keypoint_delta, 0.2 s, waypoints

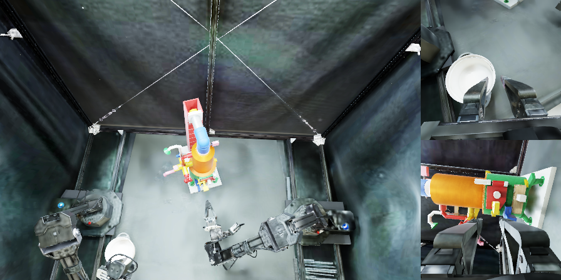R 34 1097 243, -13 -2 99, 9 100 3, 23. L -281 1166 25, 30 65 70, 92 0 -39, 28. Camera 1226, 4 90 44, 100 -4 0

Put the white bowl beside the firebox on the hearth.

R500500500500496500500504500 L503503510504500500495500503
